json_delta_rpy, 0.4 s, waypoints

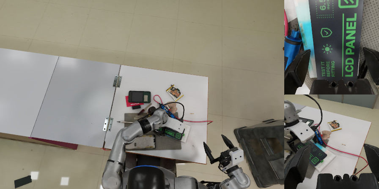R 177 -282 211, 89 36 -27, 36 -93 -4, 84. L 267 -108 19, -12 -29 -95, -93 37 1, 84. Camera 74 36 1017, 35 -1 -94, 2 -100 2

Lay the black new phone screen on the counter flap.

{"left": {"position": {"x": -0.9, "y": 1.7, "z": -6.0}, "rotation": {"roll": 0.4, "pitch": 0.4, "yaw": -0.1}, "grip": 0.78}}
